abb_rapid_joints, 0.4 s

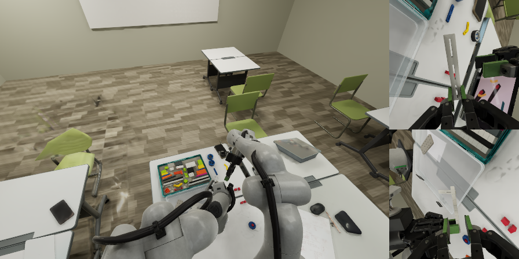R joints 16 28 -15 -100 28 86 -67, 473 -180 163, -61 35 -71, 61 -35 -71, 33. L joints -91 28 28 -132 -47 200 -79, 411 -198 131, 61 -36 -71, 61 -36 70, 16. Camera -55 5 1137, 70 4 -71, 7 -100 1
T_ROB_R: MoveAbsJ [15.7,27.8,-15.2,-100.3,27.6,85.6,-67.4], vmax, fine, tool0;
T_ROB_R: g_MoveTo 32.8;
T_ROB_L: MoveAbsJ [-91.0,28.4,27.6,-132.4,-46.8,199.9,-79.3], vmax, fine, tool0;
T_ROB_L: g_MoveTo 16.2;

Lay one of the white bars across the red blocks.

T_ROB_R: MoveAbsJ [15.9,27.4,-15.0,-101.7,27.8,86.6,-67.5], vmax, fine, tool0;
T_ROB_R: g_MoveTo 32.3;
T_ROB_L: MoveAbsJ [-91.3,28.4,27.9,-132.5,-46.6,199.8,-79.6], vmax, fine, tool0;
T_ROB_L: g_MoveTo 0.0;
